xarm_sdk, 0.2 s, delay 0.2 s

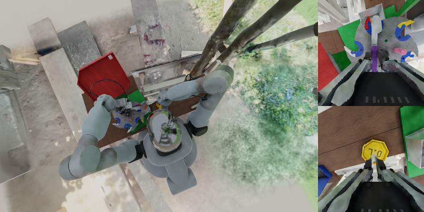R 252 -97 490, 9 -3 -100, 29 96 0, 11. L 294 178 572, -4 -21 -98, -98 18 0, 18. Camera 51 23 1626, 17 -7 -98, -37 -93 0
right.set_servo_cartesian([252.0, -96.6, 490.5, 179.9, 5.2, 163.0])
right.set_gripper_position(101)
left.set_servo_cartesian([293.7, 177.6, 571.5, 180.0, -12.1, -100.1])
left.set_gripper_position(164)

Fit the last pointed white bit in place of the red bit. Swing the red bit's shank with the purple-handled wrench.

right.set_servo_cartesian([251.9, -91.1, 491.6, 180.1, 6.4, 165.3])
right.set_gripper_position(0)
left.set_servo_cartesian([293.8, 177.4, 571.7, 180.0, -12.1, -100.1])
left.set_gripper_position(0)
